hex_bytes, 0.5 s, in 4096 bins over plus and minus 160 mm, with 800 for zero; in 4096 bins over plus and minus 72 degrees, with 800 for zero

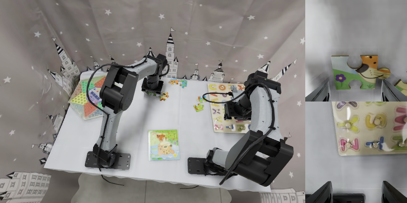R 344 692 290, 0 100 0, 100 0 -6, 54. L -1 814 486, -1 100 -1, 97 1 -24, 55. Camera 827, 0 88 47, 100 0 0

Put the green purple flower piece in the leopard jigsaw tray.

80080080080080080070E8078157F47F5804806A36
